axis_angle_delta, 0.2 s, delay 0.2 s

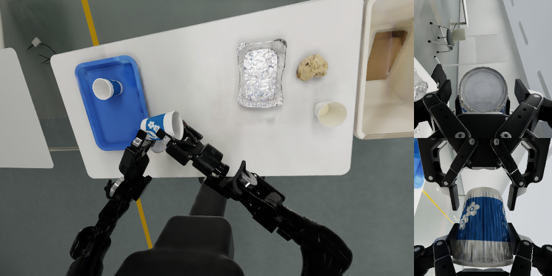R 380 64 287, 64 76 6, -9 -1 100, 71. L 385 101 289, 83 -56 6, -8 -1 100, 86. Camera 502 -159 753, -30 22 -93, -6 -97 -22

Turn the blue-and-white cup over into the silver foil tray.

right position: 0.2 -1.2 -0.1; rotation: -0.98 0.17 -0.05 0.7; gripper: 6.9
left position: -0.7 0.9 -0.1; rotation: 0.93 0.10 0.35 0.1; gripper: 8.6
